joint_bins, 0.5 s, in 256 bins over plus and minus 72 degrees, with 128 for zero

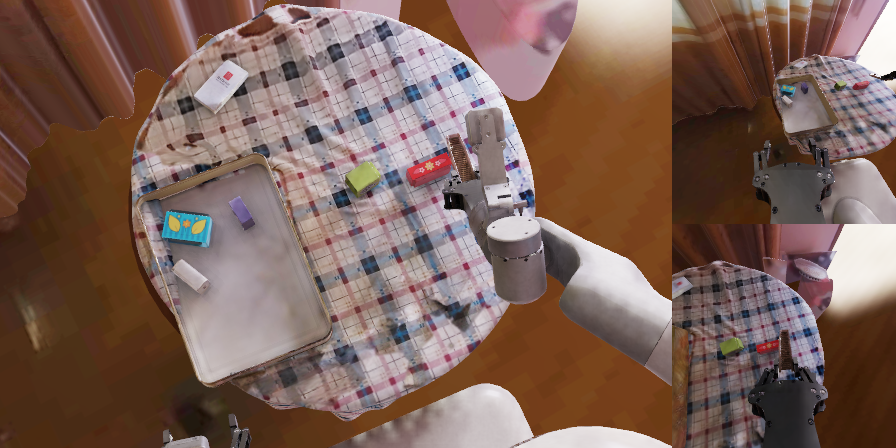R joints 3 29 -36 -92 60 24 -50, 444 -238 102, 63 -18 -76, -21 -98 6, 26. L joints 58 20 2 -126 -11 12 3, 257 214 194, 80 -13 -58, -17 -99 -1, 70. Camera 146 89 1277, 25 -11 -96, -40 -92 0

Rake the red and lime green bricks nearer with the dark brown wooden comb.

122 114 122 155 101 77 127 27 128 128 128 128 128 128 128 255
